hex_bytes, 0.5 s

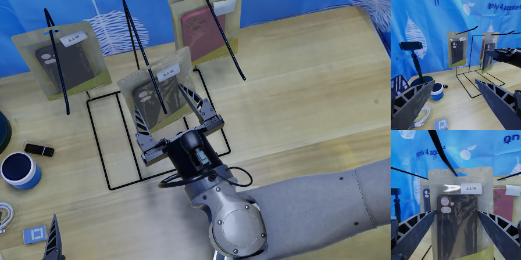R -61 648 338, -48 -11 87, 88 0 48, 75. L -254 675 140, 5 22 97, 100 0 -5, 82. Camera 859, 0 92 40, 100 0 0

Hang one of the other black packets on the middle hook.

7BA857A576A08DE7B8947800800800800800800000
